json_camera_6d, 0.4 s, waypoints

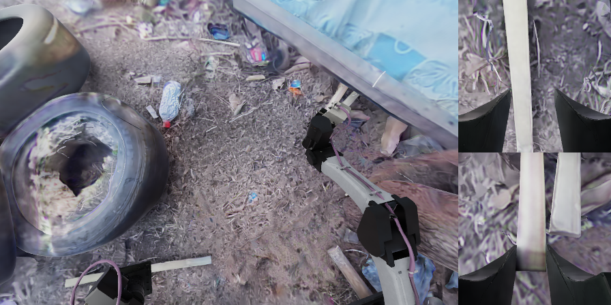R 398 -148 696, 59 -71 38, 81 57 -18, 30. L -295 420 587, -45 24 86, -13 -97 20, 48. Camera 719, -5 -21 -98
{"right": {"position": [0.398, -0.148, 0.696], "rotation": [0.091, -0.414, -0.906, 0.805, 0.566, -0.177], "gripper": 0.030}, "left": {"position": [-0.295, 0.420, 0.587], "rotation": [-0.883, 0.024, -0.469, -0.132, -0.971, 0.199], "gripper": 0.048}}

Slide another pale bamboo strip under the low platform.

{"right": {"position": [0.403, -0.170, 0.714], "rotation": [0.078, -0.433, -0.898, 0.837, 0.517, -0.176], "gripper": 0.000}, "left": {"position": [-0.294, 0.434, 0.595], "rotation": [-0.883, 0.021, -0.468, -0.148, -0.960, 0.237], "gripper": 0.048}}
